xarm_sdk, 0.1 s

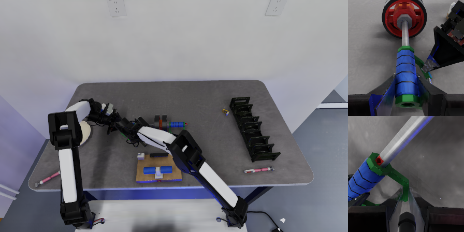R 405 162 29, 56 21 -80, -51 -67 -53, 8. L 449 208 58, 1 -87 -49, -100 -1 -1, 28. Camera -126 -53 815, 64 -1 -76, -1 -100 0
right.set_servo_cartesian([404.7, 161.8, 28.9, -146.3, -15.6, -47.4])
right.set_gripper_position(73)
left.set_servo_cartesian([448.8, 207.9, 58.5, -179.3, -60.3, -90.1])
left.set_gripper_position(268)

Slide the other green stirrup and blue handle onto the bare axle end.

right.set_servo_cartesian([405.3, 157.4, 28.9, -146.2, -15.6, -47.5])
right.set_gripper_position(0)
left.set_servo_cartesian([448.5, 203.7, 58.6, -179.3, -60.4, -90.2])
left.set_gripper_position(0)
